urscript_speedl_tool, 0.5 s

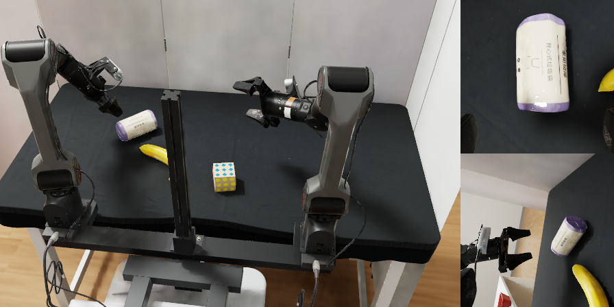R 40 764 1074, -81 19 55, 33 93 16, 99. L -344 843 1160, 42 86 28, 58 -1 -82, 89. Camera 979, 0 67 75, 100 0 0

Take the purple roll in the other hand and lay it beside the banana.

halt
